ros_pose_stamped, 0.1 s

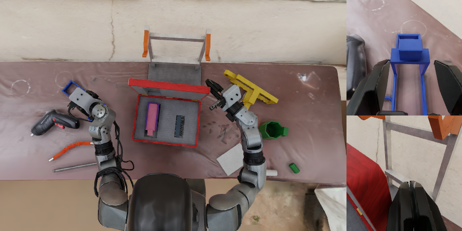R 384 -120 232, 74 67 -10, 67 -74 2, 0. L 346 342 113, 48 72 -50, 83 -56 -1, 49. Camera 158 2 860, 17 -1 -98, 4 -100 2
right_pose: {position: {x: 0.3844, y: -0.1200, z: 0.2322}, orientation: {x: -0.690, y: -0.275, z: -0.627, w: 0.233}}
right_gripper: {position: 0.0000}
left_pose: {position: {x: 0.3460, y: 0.3420, z: 0.1134}, orientation: {x: -0.765, y: -0.402, z: -0.441, w: 0.241}}
left_gripper: {position: 0.0493}

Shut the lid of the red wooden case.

right_pose: {position: {x: 0.3844, y: -0.1137, z: 0.2302}, orientation: {x: -0.691, y: -0.276, z: -0.626, w: 0.233}}
left_pose: {position: {x: 0.3461, y: 0.3420, z: 0.1134}, orientation: {x: -0.765, y: -0.403, z: -0.441, w: 0.241}}
left_gripper: {position: 0.0500}
